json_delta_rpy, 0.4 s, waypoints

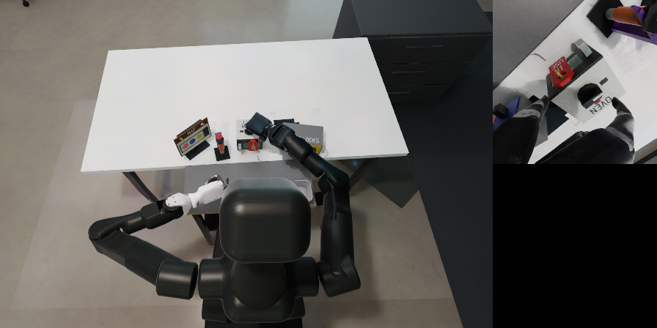R 583 -5 154, 28 10 -95, 58 77 25, 78, tips 0 78 171, 1 168 178, -12 94 122, -29 102 125, -46 106 121. L 388 129 134, 92 -12 -37, -15 -99 -6, 43, tips -3 100 159, -3 166 162, 11 110 106, 31 106 108, 49 108 108. Camera -92 20 1174, 46 0 -89, -2 -100 -1

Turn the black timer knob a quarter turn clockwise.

{"right": {"position": {"x": 15.0, "y": -15.1, "z": -7.7}, "rotation": {"roll": 7.9, "pitch": 21.5, "yaw": -14.0}, "grip": 0.90, "thumb": {"thumb_x": 0.0, "thumb_y": 0.6, "thumb_z": -0.1}, "index": {"index_x": 0.0, "index_y": -0.1, "index_z": 0.0}, "middle": {"middle_x": 0.0, "middle_y": 0.0, "middle_z": -0.1}, "ring": {"ring_x": 0.0, "ring_y": 0.0, "ring_z": -0.1}}, "left": {"position": {"x": 0.2, "y": 0.0, "z": -0.1}, "rotation": {"roll": 0.1, "pitch": -0.1, "yaw": 0.0}, "grip": 0.54, "thumb": {"thumb_x": 0.1, "thumb_y": 0.9, "thumb_z": -0.2}, "index": {"index_x": 0.0, "index_y": -0.5, "index_z": 0.0}, "middle": {"middle_x": 0.0, "middle_y": 0.0, "middle_z": -0.1}}}
